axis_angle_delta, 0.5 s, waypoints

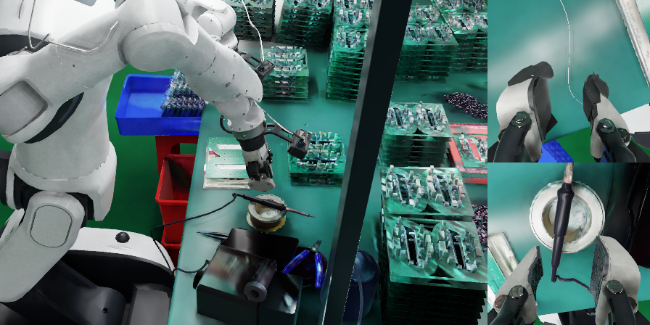R 449 -71 126, 29 -6 -95, -21 -98 0, 41. L 368 321 88, 26 -13 -96, -45 -89 -1, 24. Camera 428 -1014 981, -3 76 -65, 100 4 0

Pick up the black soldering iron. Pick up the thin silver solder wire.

right position: -0.3 -0.1 0.7; rotation: -0.77 -0.28 0.58 0.1; gripper: 4.2
left position: 0.0 0.0 0.0; rotation: 0.06 -0.83 -0.55 0.1; gripper: 2.4
